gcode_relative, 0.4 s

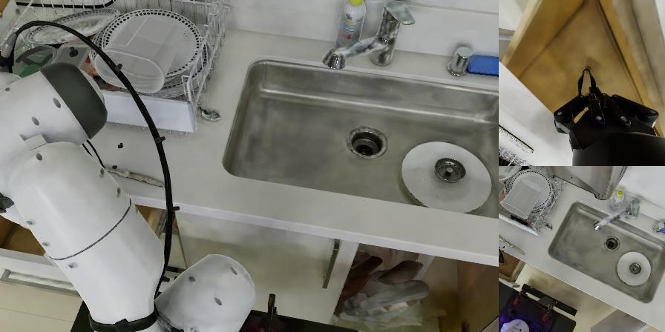R 321 390 41, 27 -1 -96, -80 56 -23, 11. Camera -194 -134 1155, 57 11 -81, 18 -98 0

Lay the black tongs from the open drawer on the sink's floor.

G91 G1 X-33.9 Y5.7 Z39.1 A0.0 B10.2 C12.2 S0.4
